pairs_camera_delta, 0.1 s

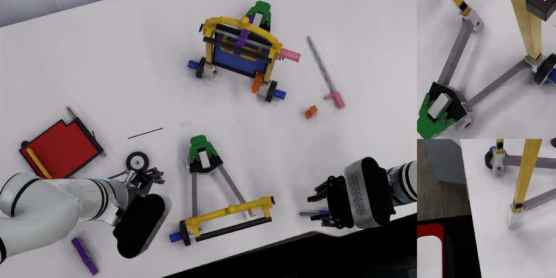R 195 122 920, -51 28 81, -13 -96 26, 28. L -106 99 915, 30 7 95, -49 87 9, 58. Camera 978, 0 -26 -97

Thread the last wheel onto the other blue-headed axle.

R: position x=+55 y=+8 z=+5 rotation rx=+2.1 ry=+7.3 rz=+4.7 grip=+1 | L: position x=-11 y=-31 z=+7 rotation rx=+6.8 ry=-5.2 rz=+21.4 grip=+1
